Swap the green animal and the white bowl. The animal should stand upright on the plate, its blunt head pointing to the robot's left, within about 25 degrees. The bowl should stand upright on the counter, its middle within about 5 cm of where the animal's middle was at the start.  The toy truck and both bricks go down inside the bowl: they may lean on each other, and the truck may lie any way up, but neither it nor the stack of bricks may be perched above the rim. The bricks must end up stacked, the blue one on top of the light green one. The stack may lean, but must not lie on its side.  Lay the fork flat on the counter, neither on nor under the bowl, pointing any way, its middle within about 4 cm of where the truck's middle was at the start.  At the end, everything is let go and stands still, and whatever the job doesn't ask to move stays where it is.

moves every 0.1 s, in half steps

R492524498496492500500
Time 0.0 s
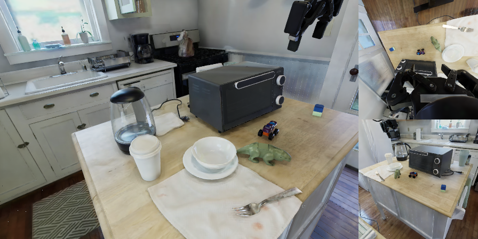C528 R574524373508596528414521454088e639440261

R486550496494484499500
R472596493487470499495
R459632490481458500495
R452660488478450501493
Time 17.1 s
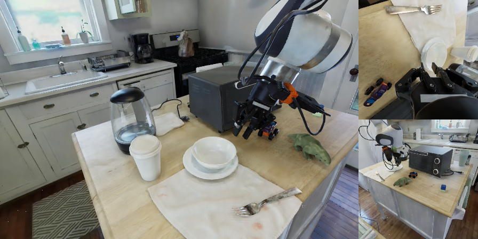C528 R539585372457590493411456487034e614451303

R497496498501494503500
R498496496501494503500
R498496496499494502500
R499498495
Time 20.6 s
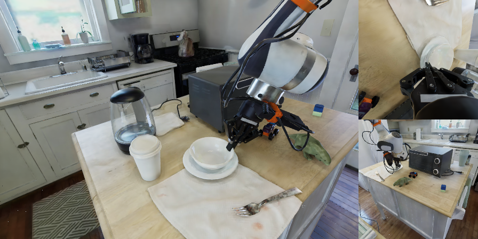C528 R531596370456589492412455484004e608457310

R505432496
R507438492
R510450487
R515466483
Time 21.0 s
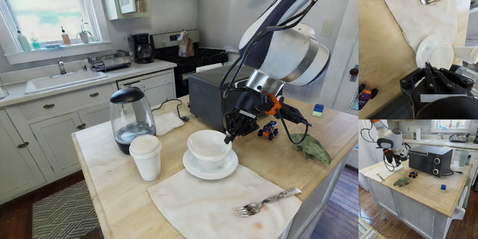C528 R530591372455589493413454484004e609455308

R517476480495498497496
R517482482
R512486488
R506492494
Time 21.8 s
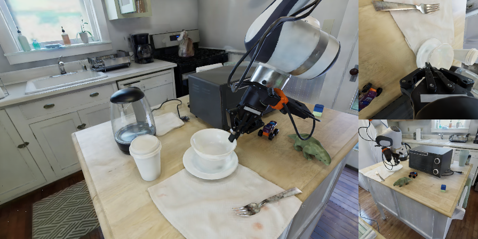C528 R533588369456589491412455484003e611453305

R496504502
R498504503
R498504503
R498504503
R498504503
R498504503
R498504503
R498504503
R497504505
R497502505
R497502505
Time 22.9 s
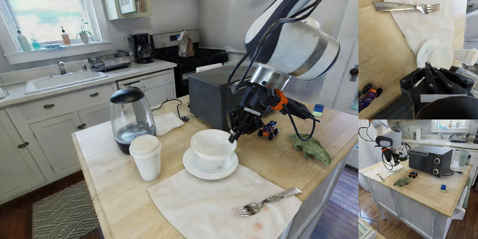C528 R533588369456589491412455484003e611453305

R495500504
R495500504
R497500505
R498500503
hold
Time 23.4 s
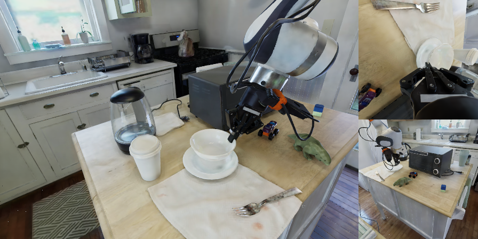C528 R532588370456589491412455484003e611453305

hold
R525500501
R547500502
R596500503
R634498500
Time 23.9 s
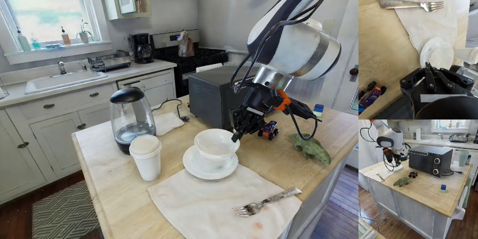C528 R538590372457590492412456485003e612453306

R667492496
R681484488
R659490478
R633500472497496505496
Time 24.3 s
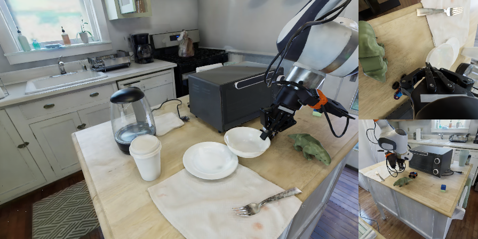C528 R562592375458590493411457485003e619451305

R584514468497496505496
R545528466497496505496
R517528471497496505496
R504528477498496503496
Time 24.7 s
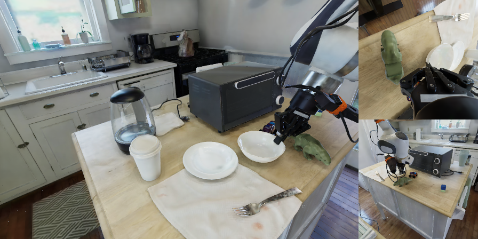C528 R570595373457590493411456485003e621450305

R503520483
R502510489
R501504494501498503526
R500500496501500503526
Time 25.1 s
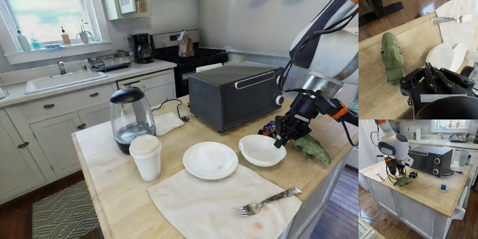C528 R571598372457590491411456485011e621451306

R500500496501500503524
R500500496501500503515
R503500495501498503506
R505502496
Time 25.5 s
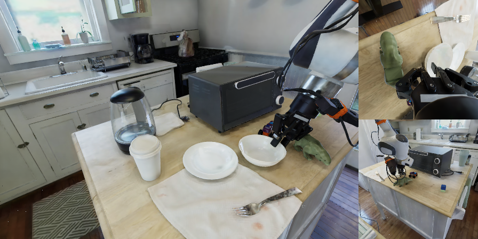C528 R570598372456589491412455484030e621451307

R506502494
R504502493
R501502494
R500502496
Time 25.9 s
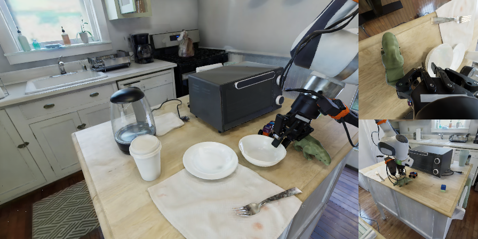C528 R571598371456589491412455484030e622451307

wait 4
R506486501
R512474503
R523452504
R535432504
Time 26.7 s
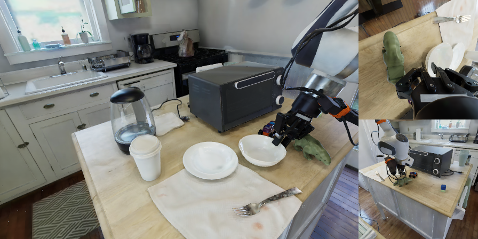C528 R572596373456589492412455483030e622450305

R557422501502500478516
R574420497504502458516
R588438492507504441529
R596458487511504434520
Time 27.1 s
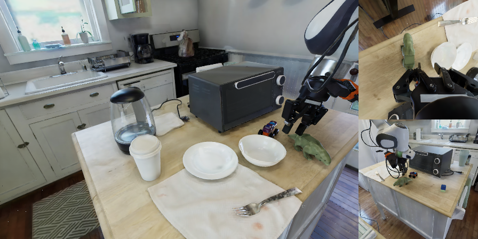C528 R583588375475597494405474481054e626446298

R589478487512506440522
R580490491513506447514
R551496496509506466507
R529496498506506482500
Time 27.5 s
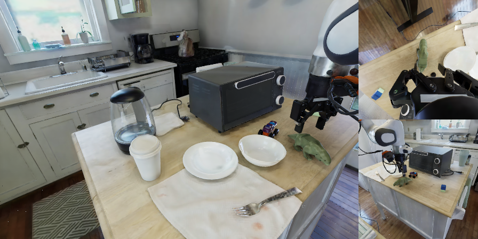C528 R593587374499600499402498480072e627444293

R514494499504506493500
R510492499503506495500
R507492500503504495500
R507492500503504495500
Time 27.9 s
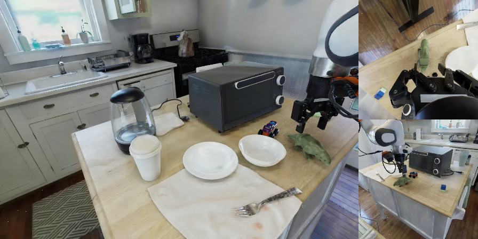C528 R594587374500600499402500482072e627444293

R504492498
R504494498
R502496497
hold
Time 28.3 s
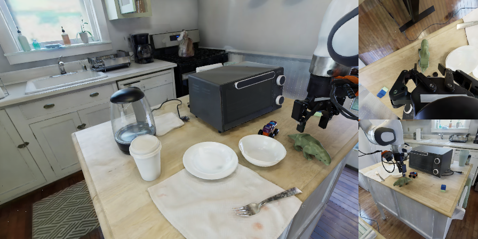C528 R595586374501600500401501483072e627444292

hold
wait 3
R501530503
R501558505500502500500
R502580508
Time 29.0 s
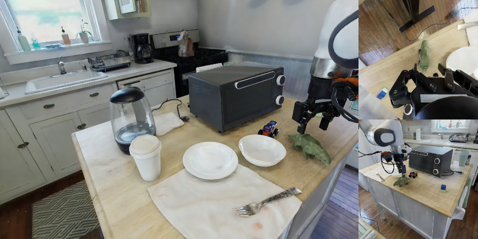C528 R595588373502600500401502483072e627444293

R500596512
R499588513
R497574512
R496548514
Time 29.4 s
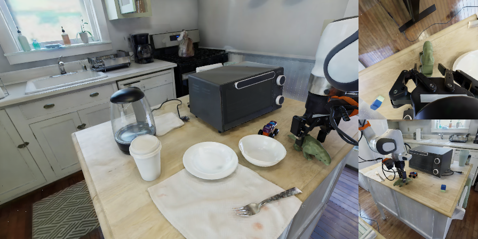C528 R596598372502600500401502483072e624447300

R495528516
R494516518
R493510519
R494510518502500501460
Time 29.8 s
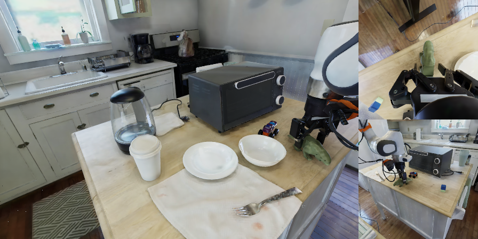C528 R595600373502600500401502483070e623448302

R495512516499500502460
R497512510499500502460
R499510506499500502460
R499506502499500502460
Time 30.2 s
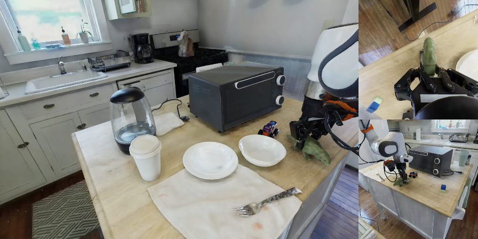C528 R595602374502600500401502484040e622449304

R500500500499500502460
R499500497499500502461
R499500497500498500461
R500482496500498500461
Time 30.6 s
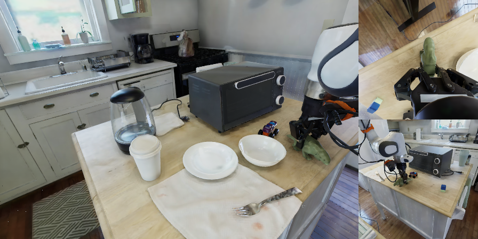C528 R595601375501600500401501484039e622449304

R500464496
R501432494
R502402492
R504392486
R506392482
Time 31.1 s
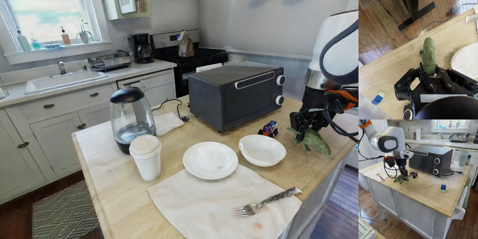C528 R594593376501600501401501484039e624447299

R507420481
R508448479
R509470477
R511482477
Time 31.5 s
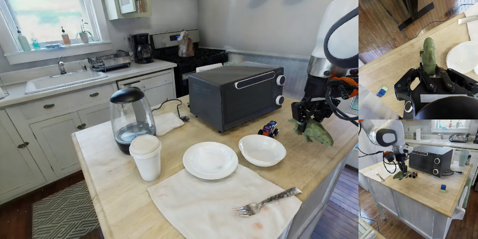C528 R594587376500600502401501484039e627444294

R511484477
R508484482
R507484488
R504488493
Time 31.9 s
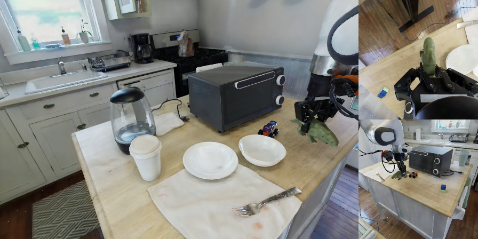C528 R595586374501600500401501484039e628444292

R502494497
hold
R501504503
R500504504
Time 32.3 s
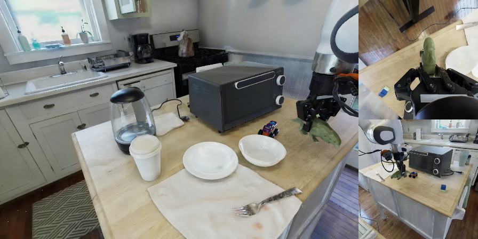C528 R595584373501600500401501483039e628443290

R500504504
R498504503
R498504503
R498504503
R498504503
R498504503
R498504503
R498504503
R497502505
R499502506
R499500506
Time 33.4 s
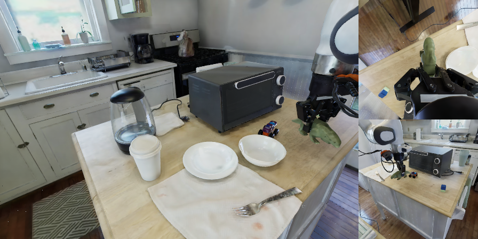C528 R595585373502600500401502484039e628443291

R497500505
R498500503
hold
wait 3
R472500497500510500490
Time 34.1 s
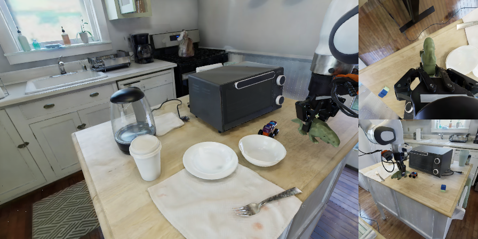C528 R595585374502600500401502484039e628443291

R443500494500520500490
R390500489500538500490
R351500482500550500490
R325502478497560501490
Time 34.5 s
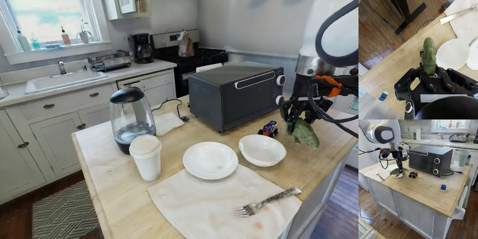C528 R580584372501600502400501503039e624445293

R316504477497566501490
R318504478496568500490
R321506480495570497490
R323506481493570496490
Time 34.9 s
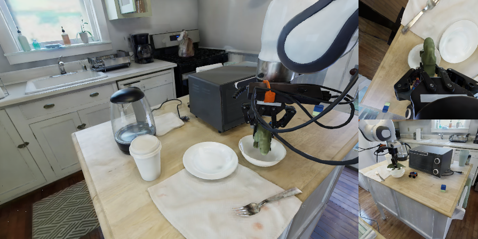C528 R551584368499600502407499537039e615448296

R322506483493570496490
R321508485495570497490
R320508487495570497490
R353532490495556497490
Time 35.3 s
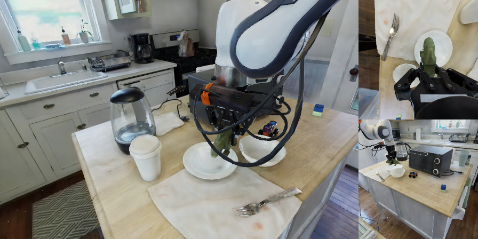C528 R524584365499600501425498566039e603454301

R383556494496540495490
R432574502496524495490
R468580507497512494490
R489566510497506494490
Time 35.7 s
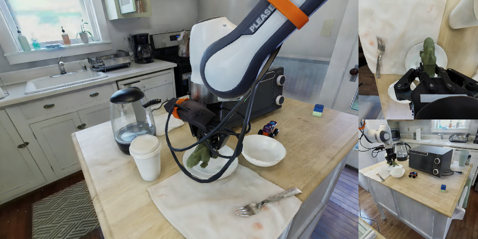C528 R513594363500600499435501576039e594462305

R497550510
R495526509
R494510506
R495502501502500501529
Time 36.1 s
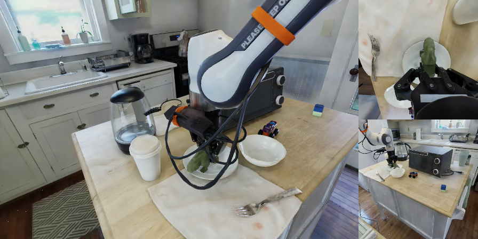C528 R513598365502600498435502576039e591466307

R497502498502500501529
R497502498502500501529
R498504496502500501520
R499504497500500500512
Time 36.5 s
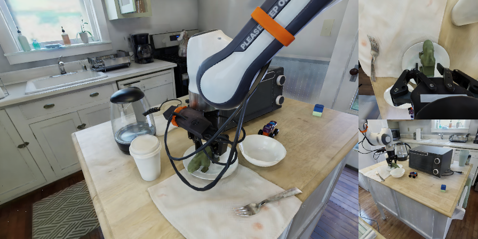C528 R512598364501600499435501576065e591466307

R501504498
R503502499
hold
hold
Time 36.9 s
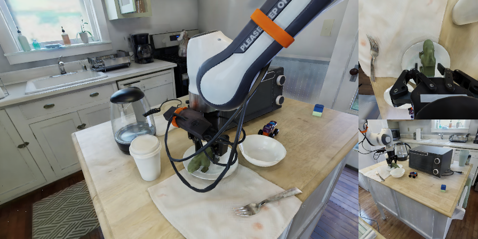C528 R512599365502600499435502576068e590466306

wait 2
R499482497
R499466497
R499430497
R502398497
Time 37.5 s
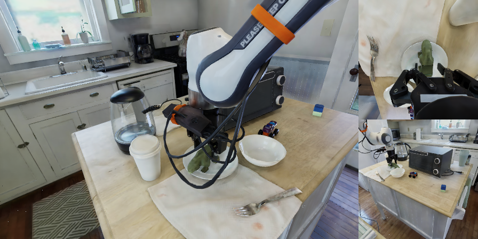C528 R511596365500600500436500576068e592465306

R548390510501498503500
R592394522502496504500
R646426540504494505500
R682456549504494505500
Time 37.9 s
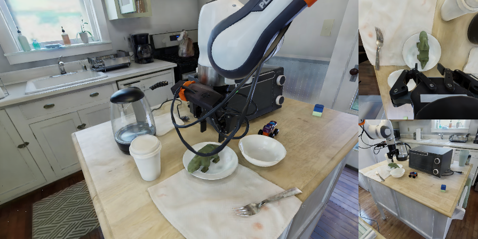C528 R520583372498600503436496576068e599457303

R694476557507492509495
R693488558508492510495
R684492558510492511494
R677492558510490511500
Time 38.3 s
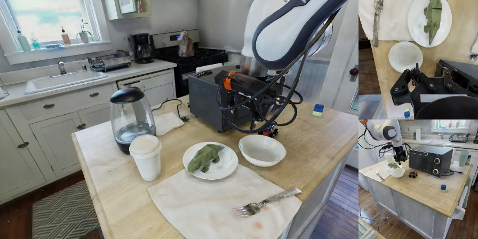C528 R548583385494599508435490575061e611452302

R668496557510490511500
R662502561510490511500
R633504550508490510500
R607504540507492509500
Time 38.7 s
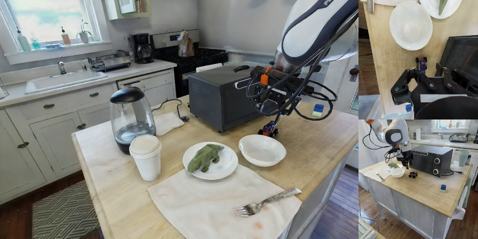C528 R571584396489599512434483574060e618450304

R561498519504492505500
R526496504502492504500
R502494492501492503500
R495494488501494503500
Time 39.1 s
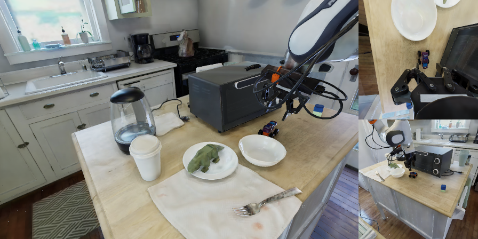C528 R577585399487598514434482573060e620450304

R497494489
R499494490
R501494491
R504492493
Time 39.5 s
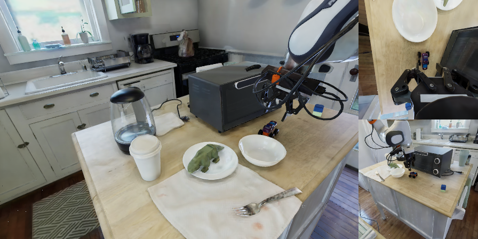C528 R576585398487598513433481571060e620450304

R505492496
R504494498
hold
hold
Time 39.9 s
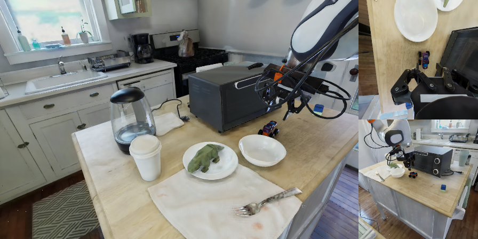C528 R577584397486598514432480571060e621449303

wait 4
R495526509
R493550517
R490570522
R486582527
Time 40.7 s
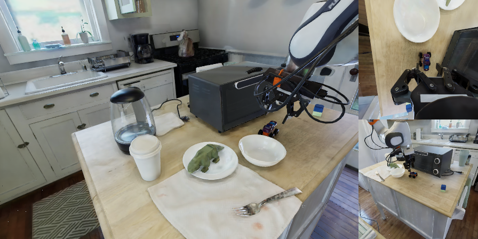C528 R576588397486598513433481571060e620451306

R485576529
R485562529
R488542528
R490524524
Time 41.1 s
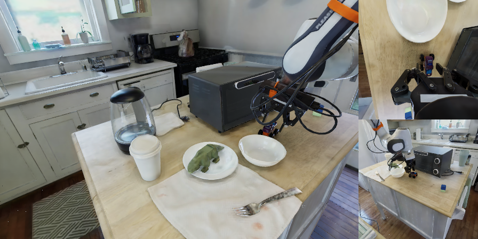C528 R576596398486598513433481571060e617455311

R491512523
R493508519
R493508517502498501460
R494510515502498501460
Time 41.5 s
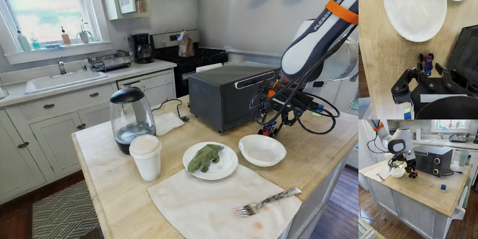C528 R575596399486598513432481571057e617455312

R495510513500498500460
R496510511501500498460
R498506508501500498462
R498504503501500498471
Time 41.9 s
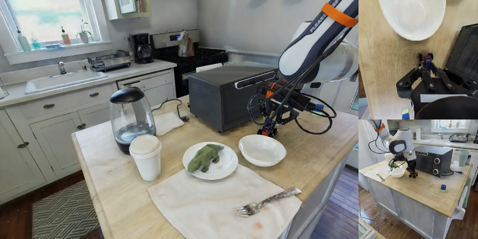C528 R575597401486598514432480571025e616456313

R500502500500500500475
R501504498500500500475
R503486495500500500475
R508468491
R511440486
R517410480
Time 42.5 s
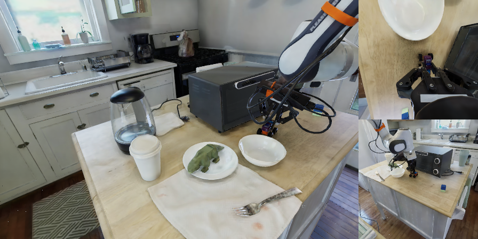C528 R574595402485598515432479571025e617456312

R520400474
R525402466
R525428461
R522452462496500495490
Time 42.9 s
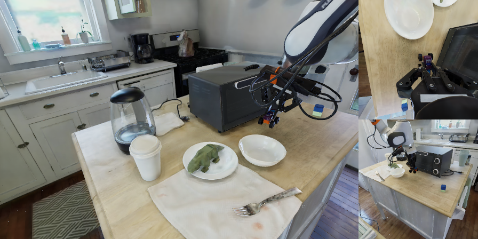C528 R575585402484597516432478570025e620451307

R519472465496500495490
R517482468495500497490
R515484471495502497490
R514482473495502497490
